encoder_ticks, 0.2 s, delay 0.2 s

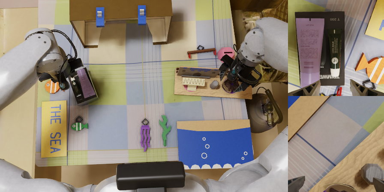R joints 20 -47 -68 -80 31 -32 54, 340 -302 113, -31 20 -93, 76 64 -11, 59. L joints 8 -27 8 -103 15 -29 -74, 383 261 160, 0 0 -100, -33 94 -1, 26. Camera 91 11 1116, 22 -1 -98, -5 -100 0
2274,1516,1272,1133,2397,1682,2658,59,2137,1743,2139,876,2215,1714,1208,26

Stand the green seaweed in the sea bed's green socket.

2100,1337,1451,1076,2225,1669,2679,59,2137,1743,2139,876,2215,1714,1208,26
